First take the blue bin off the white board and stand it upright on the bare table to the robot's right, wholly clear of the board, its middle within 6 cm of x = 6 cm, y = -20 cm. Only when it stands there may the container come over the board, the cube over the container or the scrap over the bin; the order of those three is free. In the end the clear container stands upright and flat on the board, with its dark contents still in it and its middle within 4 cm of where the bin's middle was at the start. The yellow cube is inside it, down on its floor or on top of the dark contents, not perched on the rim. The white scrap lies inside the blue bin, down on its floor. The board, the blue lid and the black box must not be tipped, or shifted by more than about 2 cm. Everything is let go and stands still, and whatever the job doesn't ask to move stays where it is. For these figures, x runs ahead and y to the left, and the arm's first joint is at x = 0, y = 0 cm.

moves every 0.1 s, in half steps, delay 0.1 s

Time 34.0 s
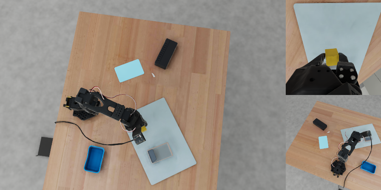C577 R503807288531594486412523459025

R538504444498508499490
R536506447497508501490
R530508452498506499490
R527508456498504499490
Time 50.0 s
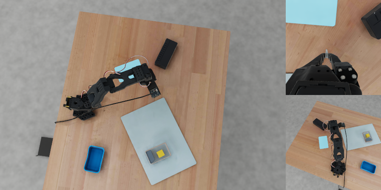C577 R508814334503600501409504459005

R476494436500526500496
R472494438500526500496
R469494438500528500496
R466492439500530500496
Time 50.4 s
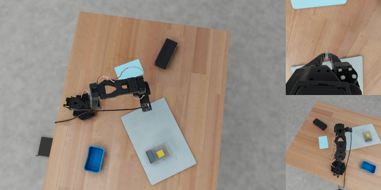C577 R502812321503600500403503477005

R466494439501532498496
R464494442501534498496
R460494444500534500496
R458494448500536500496
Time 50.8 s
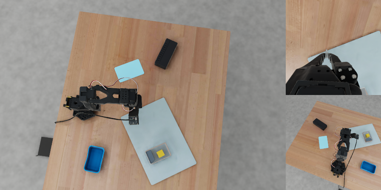C577 R496811311503600500400503496005

R457494449500538500496
R456496451500540500496
R456496454500540500496
R459496458502540501496
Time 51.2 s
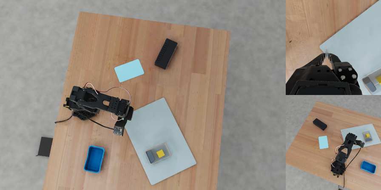C577 R487810299505600499404505526005

R462498460502540501496
R465498459502540501496
R465498462502538501496
R468500462502538501496
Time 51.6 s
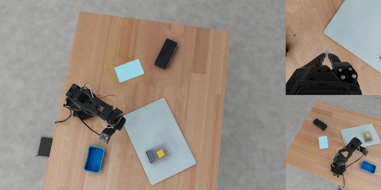C577 R479809290503600498415504552005

R469500460502540501496
R470500456502540501496
R471502454502538501496
R470504448502538501496
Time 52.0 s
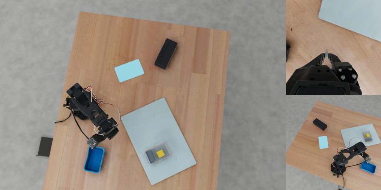C577 R472809283502600499432502574005

R469504443502540501496
R468504440500538500496
R465504441500536500496
R462506441502534501496
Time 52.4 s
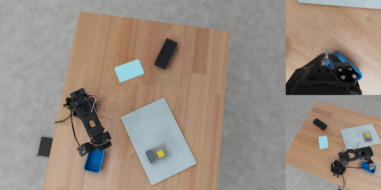C577 R466810272501600500455500589005

R461508440502532501496
R477506463500518500496
R479514474502514501496
R476520472502514501496
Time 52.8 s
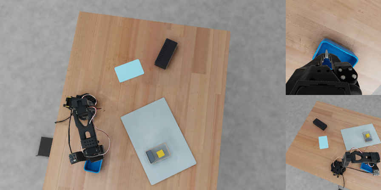C577 R460811263501600500471501596005

R474522471500516500496
R483512482500510500496
R492516490
R494522494
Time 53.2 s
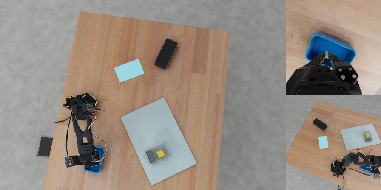C577 R456814259501600501480500598005

R496522495
R497520498
R497520498
R496520499503502499496
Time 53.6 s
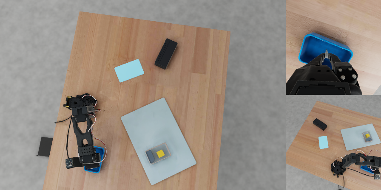C577 R456817256501600497481503598005

R496522502
R496520502
R495512504
R498508503
